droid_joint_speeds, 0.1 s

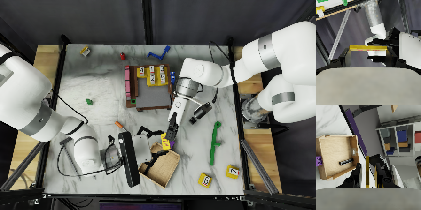R joints -3 -7 -34 80 60 -211, -163 -112 196, -83 28 -49, -40 32 86, 22. L joints -32 23 -60 119 62 232, -185 -87 193, 28 -96 -10, 91 23 33, 65. Camera -317 -66 991, 33 1 -94, 1 -100 0

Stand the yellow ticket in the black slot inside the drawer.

[0.00, 0.00, 0.01, 0.01, -0.01, -0.01, 1.00, 0.00, 0.00, 0.00, 0.00, 0.00, 0.00, 0.72]
